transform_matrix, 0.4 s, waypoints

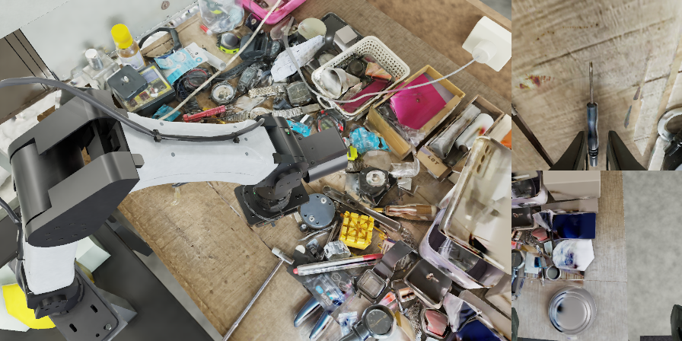R 271 -316 313, 46 1 -89, -1 -100 -2, 98. L 329 136 16, -1 0 -100, 93 -37 -1, 15. Camera 151 -11 759, 27 27 -92, 70 -71 0
right matrix: 0.889 -0.006 0.458 0.271 -0.014 -1.000 0.015 -0.316 0.457 -0.020 -0.889 0.313; gripper: 0.098
left matrix: 0.371 0.929 -0.010 0.329 0.929 -0.371 0.000 0.136 -0.003 -0.009 -1.000 0.016; gripper: 0.015

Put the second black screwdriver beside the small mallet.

right matrix: 0.889 -0.006 0.457 0.271 -0.015 -1.000 0.015 -0.316 0.457 -0.020 -0.889 0.313
left matrix: 0.378 0.926 -0.011 0.326 0.926 -0.378 0.004 0.137 0.000 -0.012 -1.000 0.011
